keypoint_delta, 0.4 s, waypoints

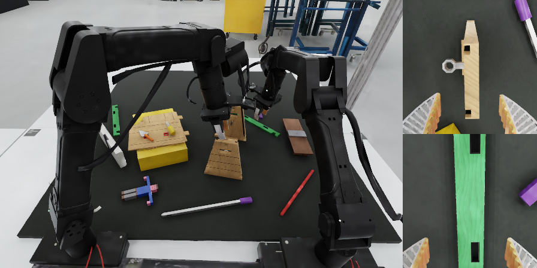R 238 504 710, -10 99 9, 73 1 68, 49. L 60 378 456, 26 97 -5, -22 0 -97, 39. Camera 563, 0 65 76, 100 0 0

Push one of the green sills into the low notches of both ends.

R497528505506502507498499502 L500500500499500496501500504
